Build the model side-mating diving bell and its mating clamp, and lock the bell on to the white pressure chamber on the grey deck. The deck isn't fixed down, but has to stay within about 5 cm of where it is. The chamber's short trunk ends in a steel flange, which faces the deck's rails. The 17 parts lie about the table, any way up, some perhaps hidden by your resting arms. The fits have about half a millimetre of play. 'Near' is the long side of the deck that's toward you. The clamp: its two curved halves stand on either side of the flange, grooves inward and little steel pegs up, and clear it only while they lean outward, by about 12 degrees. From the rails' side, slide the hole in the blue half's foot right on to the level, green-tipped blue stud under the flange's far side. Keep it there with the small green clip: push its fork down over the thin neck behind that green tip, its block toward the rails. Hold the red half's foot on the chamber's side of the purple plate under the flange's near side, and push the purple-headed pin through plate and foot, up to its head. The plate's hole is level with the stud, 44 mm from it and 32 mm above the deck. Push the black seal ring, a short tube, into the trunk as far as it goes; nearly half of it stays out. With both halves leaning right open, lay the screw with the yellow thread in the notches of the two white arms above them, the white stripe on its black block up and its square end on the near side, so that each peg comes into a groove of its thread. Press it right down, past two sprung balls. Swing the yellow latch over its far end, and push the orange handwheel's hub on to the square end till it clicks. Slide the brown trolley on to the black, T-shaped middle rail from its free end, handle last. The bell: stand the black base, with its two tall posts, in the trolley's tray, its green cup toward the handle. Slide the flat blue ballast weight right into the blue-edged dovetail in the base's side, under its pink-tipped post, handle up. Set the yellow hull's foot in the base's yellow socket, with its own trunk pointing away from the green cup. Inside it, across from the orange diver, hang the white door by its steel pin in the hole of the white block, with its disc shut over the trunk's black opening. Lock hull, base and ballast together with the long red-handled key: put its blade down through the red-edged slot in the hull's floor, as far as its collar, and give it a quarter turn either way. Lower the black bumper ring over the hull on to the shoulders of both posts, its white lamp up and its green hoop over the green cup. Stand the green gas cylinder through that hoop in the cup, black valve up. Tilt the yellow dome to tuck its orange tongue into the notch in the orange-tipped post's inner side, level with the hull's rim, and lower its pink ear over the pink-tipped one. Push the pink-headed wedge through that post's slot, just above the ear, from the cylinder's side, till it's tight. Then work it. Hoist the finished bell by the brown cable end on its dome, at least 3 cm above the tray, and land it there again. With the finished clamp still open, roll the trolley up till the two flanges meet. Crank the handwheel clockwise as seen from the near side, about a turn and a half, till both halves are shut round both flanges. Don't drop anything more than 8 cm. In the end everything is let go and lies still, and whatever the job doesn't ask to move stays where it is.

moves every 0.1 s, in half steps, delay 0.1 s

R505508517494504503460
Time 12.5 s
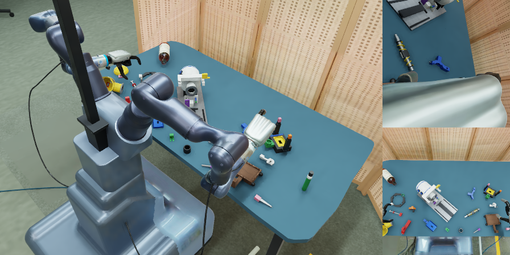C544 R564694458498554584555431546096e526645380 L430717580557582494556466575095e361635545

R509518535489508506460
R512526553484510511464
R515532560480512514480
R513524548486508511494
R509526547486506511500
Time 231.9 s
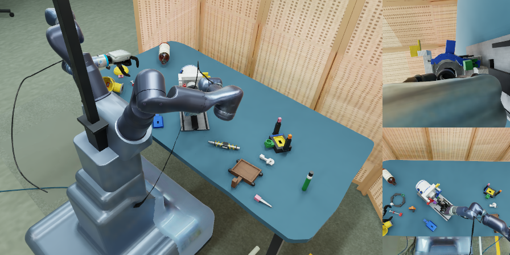C544 R508724538514505599488599497032e531654436 L430717581558582494556465575059e374636552

R493500520502508510490
R493500518
R495502517
R495502515
R495500517
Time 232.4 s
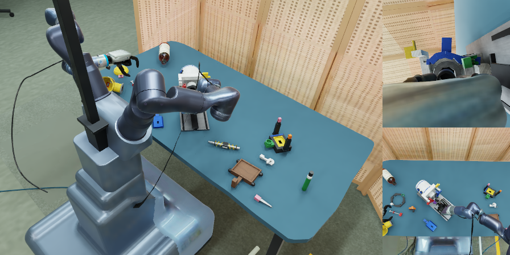C544 R507725542518505598482598498032e528656438 L430717581558582494556465575059e374636552

R497500517
R494500513
R495498507
R497496505
R498496502
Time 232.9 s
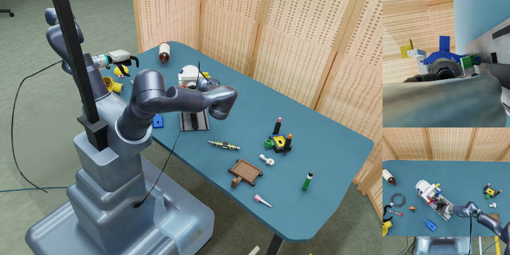C544 R506726544518505598482598498032e527657441 L430717581558582494556465575059e374636552

R498496502
R498496502
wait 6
R501500506500502498490
R500500512
R498502511
R497504505
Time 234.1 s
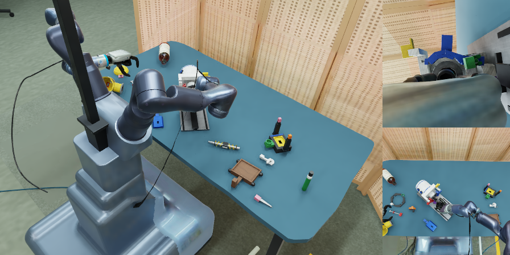C544 R506725546519504598483599499032e527656442 L430717581558582494556465575059e374636552

R497502505
R499502506
R499502506
R499500504
R497500505
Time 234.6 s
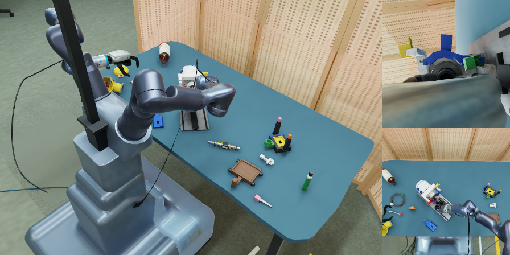C544 R506725547519505598483599499032e526656443 L430717581558582494556465575059e374636552

R497500507
R498500509
R496500513
R496500509
R497500505
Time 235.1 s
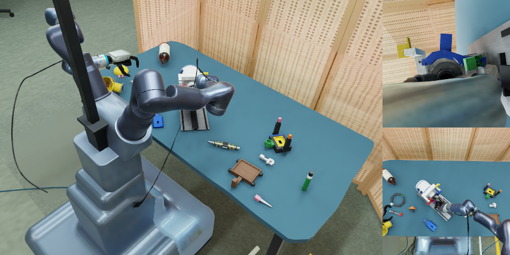C544 R506726549519505598483599498032e525656445 L430717581558582494556465575059e374636552

hold
hold
R498500500502500500521
R498500500502500500521
R498500500500498500517
R500502498498500500505
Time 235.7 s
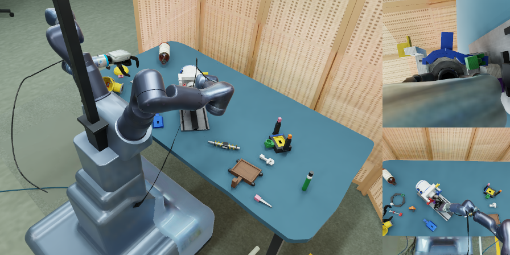C544 R506725549518504598483599499041e525657445 L430717581558582494556465575059e374636552

hold
hold
hold
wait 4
R502500491500500500506
R501500486500500500506
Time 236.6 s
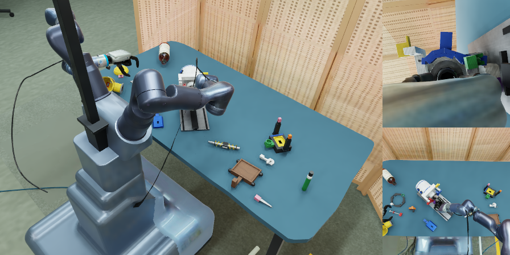C544 R505725549518504598483599499043e525657445 L430717581558582494556465575059e374636552

R506502487500500500505
R506502489
R506502489
R506502487
R506502487
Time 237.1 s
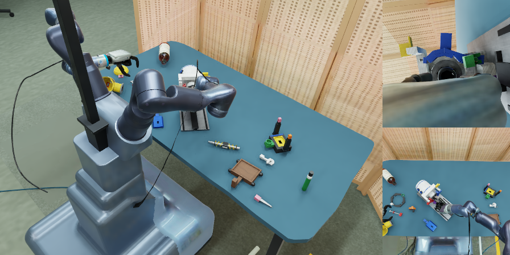C544 R506725546518504598483599499046e526657442 L430717581558582494556465575059e374636552

R504502491
R503500495
hold
hold
R504502499
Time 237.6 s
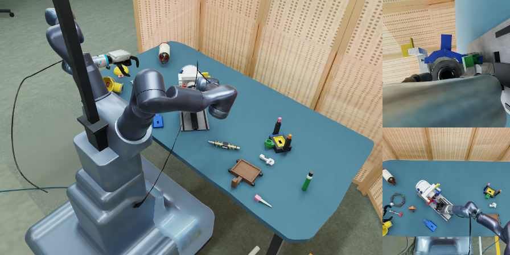C544 R506725545518504598483599499046e527657441 L430717581558582494556465575059e374636552

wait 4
R500500500500500500471
R498500502500500500471
R498500502500500500489
hold
hold
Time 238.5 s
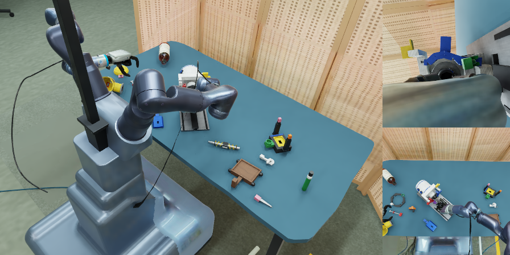C544 R507726545518504598483599499020e527657441 L430717581558582494556465575059e374636552

hold
R498500502
R499500506
R499500506
R499500506
R499500504
R499500504
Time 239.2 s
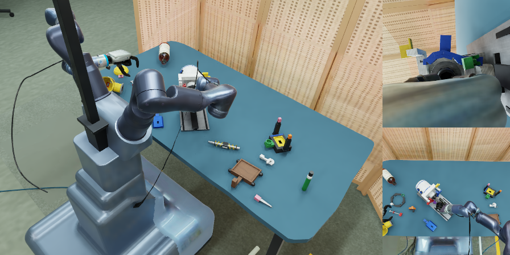C544 R506726546518504598483599499020e526657442 L430717581558582494556465575059e374636552

R499500504
R501500504
R499500504
hold
R498500502
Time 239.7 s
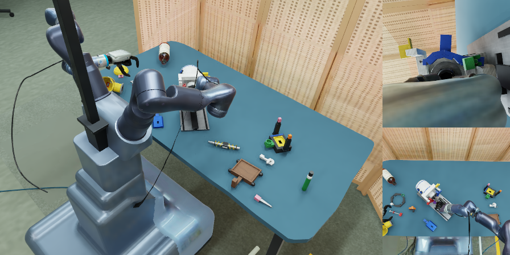C544 R506726547518504598483599499020e526657443 L430717581558582494556465575059e374636552

R501500504
R501500504
R499500504
hold
R500500500
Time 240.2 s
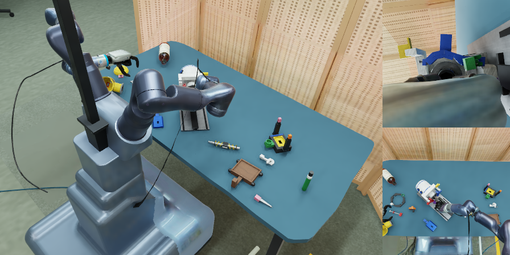C544 R506726548518504598483599499020e526657444 L430717581558582494556465575059e374636552

hold
R500498498
hold
hold
hold
hold
